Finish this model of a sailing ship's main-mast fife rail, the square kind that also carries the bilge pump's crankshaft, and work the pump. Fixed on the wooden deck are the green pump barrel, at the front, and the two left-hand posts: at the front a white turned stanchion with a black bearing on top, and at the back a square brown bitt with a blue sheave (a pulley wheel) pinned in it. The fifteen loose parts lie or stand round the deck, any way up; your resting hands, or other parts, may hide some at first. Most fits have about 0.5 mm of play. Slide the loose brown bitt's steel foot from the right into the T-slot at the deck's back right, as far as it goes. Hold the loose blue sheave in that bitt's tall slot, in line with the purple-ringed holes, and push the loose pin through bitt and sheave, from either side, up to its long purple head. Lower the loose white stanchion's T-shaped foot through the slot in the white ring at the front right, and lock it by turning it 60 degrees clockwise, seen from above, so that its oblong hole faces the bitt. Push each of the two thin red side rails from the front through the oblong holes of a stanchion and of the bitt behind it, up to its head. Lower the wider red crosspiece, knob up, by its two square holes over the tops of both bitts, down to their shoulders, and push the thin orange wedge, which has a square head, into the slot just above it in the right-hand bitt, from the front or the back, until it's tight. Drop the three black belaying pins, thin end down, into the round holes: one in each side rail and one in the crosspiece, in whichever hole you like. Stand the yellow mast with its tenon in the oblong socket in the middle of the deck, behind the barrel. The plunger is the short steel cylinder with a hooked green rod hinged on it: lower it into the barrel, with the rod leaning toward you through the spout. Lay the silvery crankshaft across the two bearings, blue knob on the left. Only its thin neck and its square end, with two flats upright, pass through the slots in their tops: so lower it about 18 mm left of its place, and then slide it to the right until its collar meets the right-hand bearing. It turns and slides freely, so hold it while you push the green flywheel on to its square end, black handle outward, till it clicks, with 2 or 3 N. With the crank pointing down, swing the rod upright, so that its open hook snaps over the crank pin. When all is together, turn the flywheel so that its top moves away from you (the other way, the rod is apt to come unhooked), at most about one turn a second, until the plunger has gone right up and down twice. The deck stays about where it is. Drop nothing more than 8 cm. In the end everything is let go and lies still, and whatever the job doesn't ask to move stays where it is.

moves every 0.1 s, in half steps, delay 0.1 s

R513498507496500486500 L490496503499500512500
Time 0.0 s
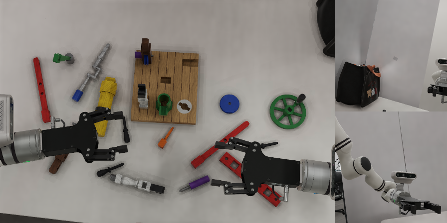C574 R516705280401498514514509599062e569678237 L476710296599501515515481403062e421676253

R526494515495502472500 L479494506501500526500
R547492525495502456500 L469486507504502538500
R564492531492502445500 L459486511501504548500
R583494545493502438500e550476519 L440488519502506558500
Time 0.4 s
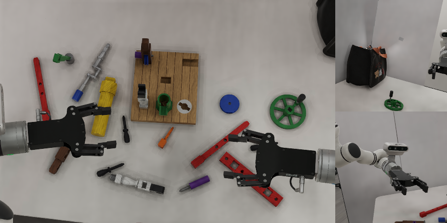C574 R524704284404523515518511598062e568678237 L469709298596524515519484403062e426678252

R594500552491502437500e574462528 L426490522501508562500e453484511
R611502562493504434500 L409490528503508564500
R613502562493502434500 L401494531503508566500
R611504560493504434500 L403498533501510566500
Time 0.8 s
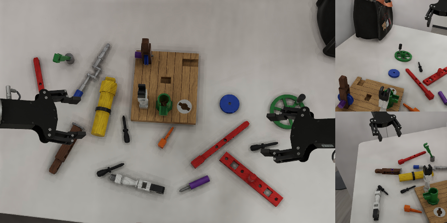C574 R543705294424564512524510597062e578670244 L453707303576564510519492402062e420674256

R607504557493506434500e547430545 L407498532499510566500
R590508550493504438500e534438536 L418502527499510564500
R581508545496504442500 L428504524499510561500
R558508532495504454500 L450504518497508545500
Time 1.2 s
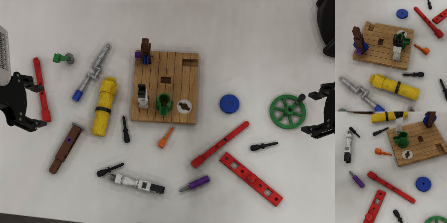C574 R562707304461592508529504595062e585658253 L436708308539592504513498401062e412664264

R537504522496502466500 L467502514500506532500e482472516
R517502512498502484500 L485502506500502516500e482484504
R505498506e508492501 L494498505
Re510496497
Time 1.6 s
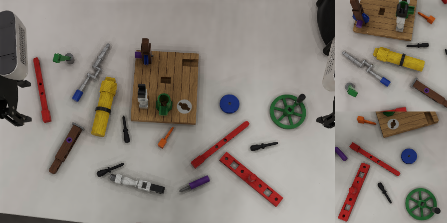C574 R568708308479598507531500595062e584654258 L430709310521598502510500400062e409660267

R504500502
hold
hold
hold
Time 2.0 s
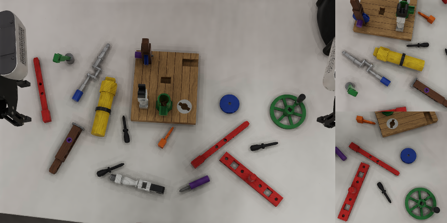C574 R569708308480598507532500595062e585653258 L430709310521598502510500400062e409660267

hold
R487504495500512504500 L512502503500506502470
R471508489501524510500 L525506503500510502470
R449518477500538516500 L527508505504530504480
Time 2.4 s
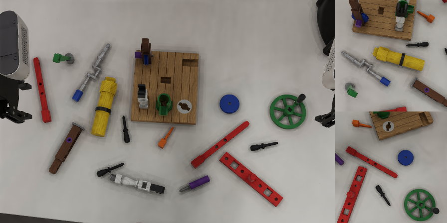C574 R567708308478597509538500593062e584655256 L431709310520598501508500400044e409659267

R437522473500548522500 L516510502505546506500e480480504
R426526470499550526500e480566444 L514510502505556506500e472472505
R424528468497554528500e477564436 L509510505507560507500
R424526470495552531500 L511514505505560508500
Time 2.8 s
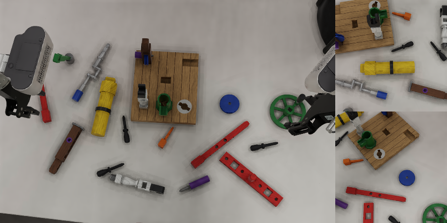C574 R555712304468593519568508572062e579667247 L435712310516599498472503404032e408656269

R422526468494552533500 L514514502503560506500
R422524470494552535500 L515514504502556504500e498478514
R420524469492550537500e447548417 L517514504502556504500e498476514
R420524471490550537500e446538413 L513514507502556504500
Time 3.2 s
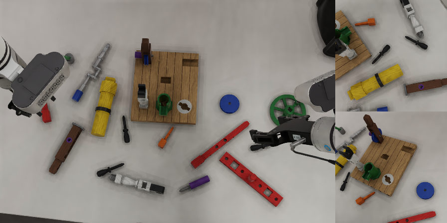C574 R540717298457585531587529541062e569679234 L437715311510599494434502425032e408653271

R456514483494528523500e472520447 L509508505500532502500e507490511
R483504494499508508500e502504480 L504502502500506500500e502496504
R469508489496522517500 L508506501500524502500
R473508489496520515500e481508460 L506506501500524502500e507496507
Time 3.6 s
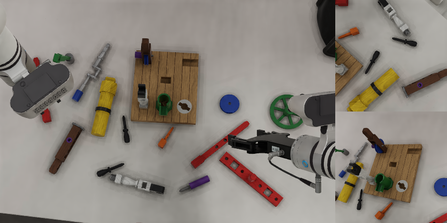C574 R532719295451579537587544522062e565683223 L439717311507599493419501442032e409651273

R481504492497506508500e508500479 L506500501500508500500e504498504
Re525496493 L502500500e500500500
R475510489494520517500 L508508499498528500500
R473510489494520517500e483504460 L508508501500528500500e509496507
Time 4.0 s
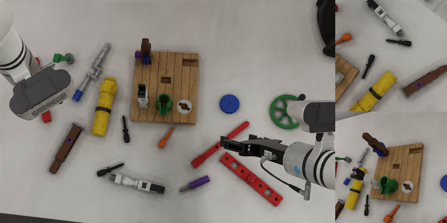C574 R528720294449576539585550513062e564683218 L439718311505600492413501451032e410651274

R481502494497508508500e510500479 L508502501500508500500e504500504
R502498502e527496493 Le502500500
Re525496493 Le502500500
R473508489494520517500 L506510499500528500500
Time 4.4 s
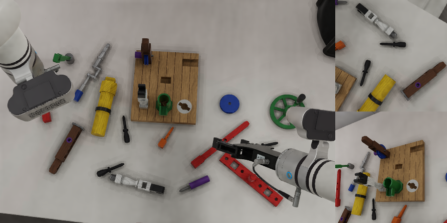C574 R525721293447574541583555507062e564684212 L440719312505600491409500458032e411650275

R473508489494520517500e481502460 L506510499500528500500e509498507
R481502494497508508500e514496478 L506502501500506500500e507498505
R475506493494516517500 L508508503498526502500
R477508488494516517500e494496464 L508508501498526502500e513494511
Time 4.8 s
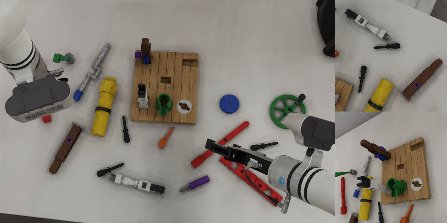C574 R521722291445571544578563496062e563684207 L441720311502599490404500473032e412650276

R485504494497506508500e518494480 L508502501500508500500e506498503
R477508490494516517500 L508508501498526500500
R462512484490522523500 L512518503496554500500
R473506489494514515500e501494470 L512512503496534500500e519494510
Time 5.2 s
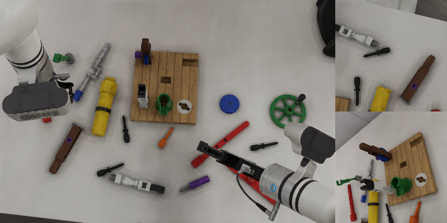C574 R516724289442566547569571486062e561683200 L442723312499599488400498494032e414649277

R479502494495512513500e519492474 L512512503496534500500
R491506493497506508500 L514518502494554499500
R495504494 L518520502494558499500
L519522504496544498500
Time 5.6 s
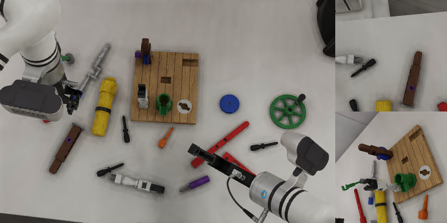C574 R512725288440563549562575479062e560682195 L444726312495599485404499528032e419648280

Re548492497 L518528502496532498500
Re558488498 L520540502498516500500
R504504496 L523550504
L516532502
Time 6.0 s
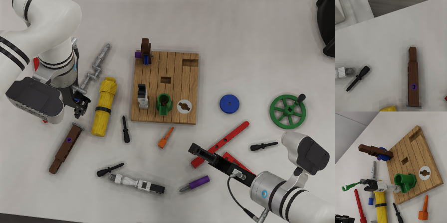C574 R513725288440563549563575479062e566681195 L447733313492598484411500545032e425648281

R496500498e524494499 L508508501
Re524494499
hold
hold
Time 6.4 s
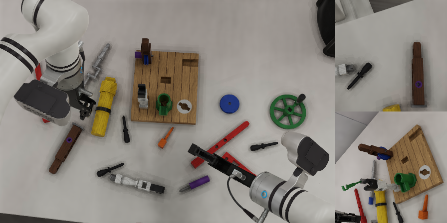C574 R512725288440563549562575479062e567681195 L448736313492598484411500546032e427649281

hold
hold
hold
hold
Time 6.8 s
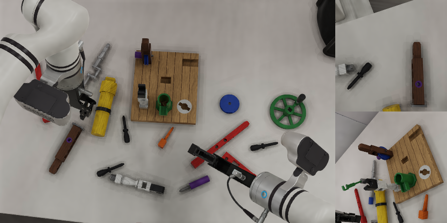C574 R512725288440563549562576479062e568680195 L448736313492598484411500546032e427650281

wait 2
L492522485
L485542470
L480552460
L482546468
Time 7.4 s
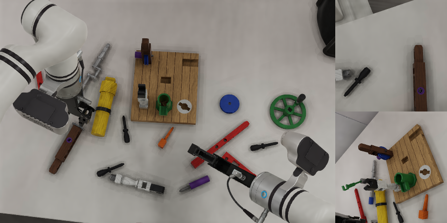C574 R512725288440563549562576479062e568680195 L447741309492599485411500546032e425653279

L487538475
L492524485
L497522492
L500522496
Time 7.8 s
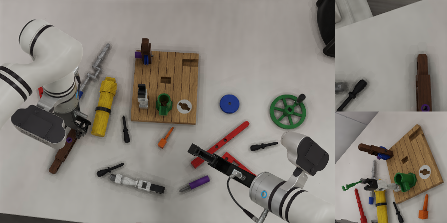C574 R512725288440563549562576479062e568680195 L444747305492598485411500546032e422657275

L497522494
L497518494
L497516494
L500510496
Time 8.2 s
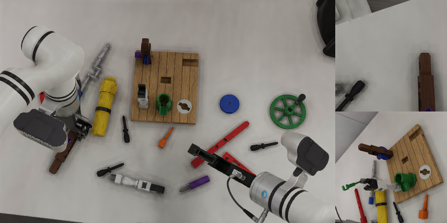C574 R512725288440563549562576479062e568680195 L444751305492598485411500546032e423658274

L500508498
L498512498
L500514498
L500510498
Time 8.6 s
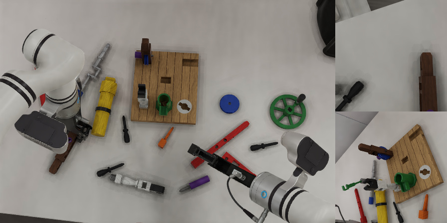C574 R512725288440563549562576479062e568680195 L444753305492598485411500546032e423659274

L500504498
hold
L500500498500500500469
L500500498500500500469
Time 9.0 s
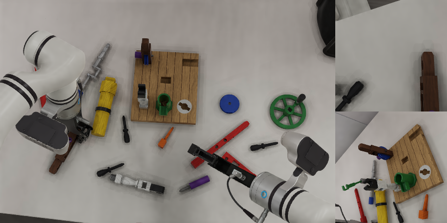C574 R512725288440563549562576479062e568680195 L444754305492598485411500546026e424659274

L498502498500500500481
L498502498498500500484
L498500498498500500483
L498500498500498500483
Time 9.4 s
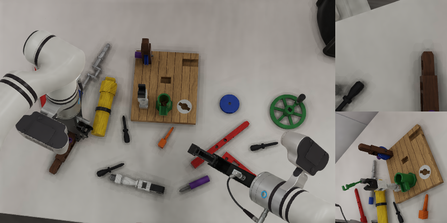C574 R512725288440563549562576479062e568680195 L444754305492598484411500546018e424659274

hold
hold
hold
hold
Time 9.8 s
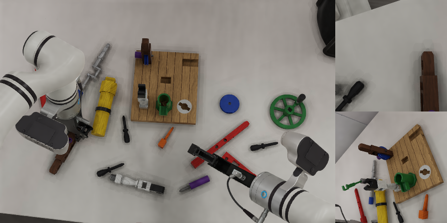C574 R512725288440563549562576479062e568680195 L444754304492599485411500546018e423659274

R500500500500502500472 L498490498
R500498498500502498472 L498478498
R500498498500500500482e526492501 L512454501
Re537490504 L522438500
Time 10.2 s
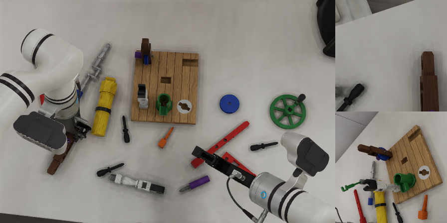C574 R512725288440563549562576478036e568680195 L444751304492598484411500545018e422659274

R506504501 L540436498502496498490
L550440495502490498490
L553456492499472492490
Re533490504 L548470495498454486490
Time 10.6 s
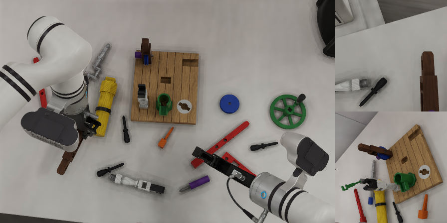C574 R512725288440563549562575479034e572679196 L452739302495598484407501538018e422657276

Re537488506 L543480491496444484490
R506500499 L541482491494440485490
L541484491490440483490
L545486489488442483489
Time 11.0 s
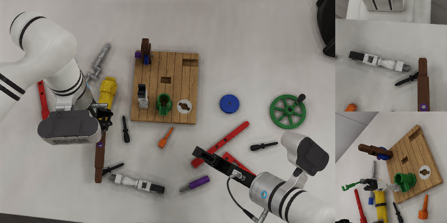C574 R512725288440563549562575479034e575678196 L461735301513597482401512496006e420659273

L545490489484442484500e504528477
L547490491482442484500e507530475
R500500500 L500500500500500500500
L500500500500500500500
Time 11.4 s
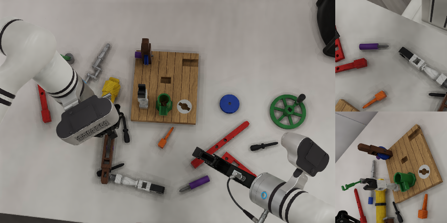C574 R512725288440563549562575479034e576678196 L468733299529594480410519460000e420663270

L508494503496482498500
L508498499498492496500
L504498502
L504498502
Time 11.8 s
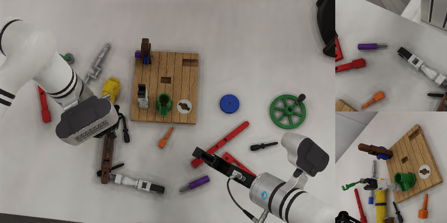C574 R512725288440563549562575479034e576678196 L468733299529593480412518456000e420663270

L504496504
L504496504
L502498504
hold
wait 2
